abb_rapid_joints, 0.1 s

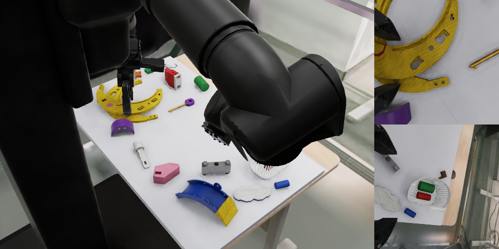R joints 52 -77 9 -136 -64 9 -37, 242 -262 176, 55 16 -82, 27 -96 -1, 108. L joints -11 50 -56 -107 76 66 38, 156 224 19, -5 -1 -100, -57 -82 3, 81. Camera -320 -720 898, 45 58 -68, 79 -61 0
T_ROB_R: MoveAbsJ [52.2,-76.6,9.4,-136.2,-64.3,9.4,-36.6], vmax, fine, tool0;
T_ROB_R: g_MoveTo 108.0;
T_ROB_L: MoveAbsJ [-10.7,49.7,-56.2,-106.7,75.7,66.2,37.7], vmax, fine, tool0;
T_ROB_L: g_MoveTo 81.1;

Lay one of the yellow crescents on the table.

T_ROB_L: MoveAbsJ [-10.7,49.5,-56.2,-106.6,75.8,66.3,37.9], vmax, fine, tool0;
T_ROB_L: g_MoveTo 41.3;
